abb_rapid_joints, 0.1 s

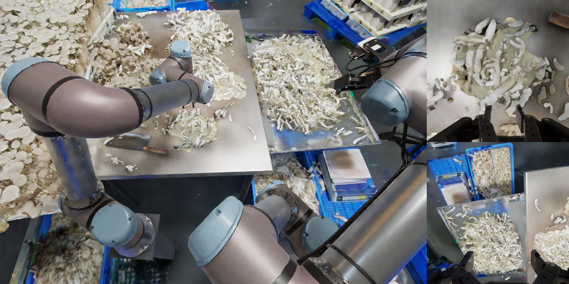R joints 44 -126 110 -94 -71 -40, 374 -375 428, 47 -1 -88, 3 100 0, 88. L joints 63 -69 103 -123 -90 -36, 570 161 87, 0 1 -100, -17 98 1, 41. Camera -109 2 931, 50 3 -87, 6 -100 0
T_ROB_R: MoveAbsJ [43.9,-125.7,109.8,-94.2,-71.0,-40.4], vmax, fine, tool0;
T_ROB_R: g_MoveTo 87.6;
T_ROB_L: MoveAbsJ [63.0,-69.3,103.3,-123.2,-90.0,-36.5], vmax, fine, tool0;
T_ROB_L: g_MoveTo 40.9;

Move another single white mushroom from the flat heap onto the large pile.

T_ROB_L: MoveAbsJ [59.5,-79.9,119.2,-128.4,-90.0,-36.2], vmax, fine, tool0;
T_ROB_L: g_MoveTo 40.7;
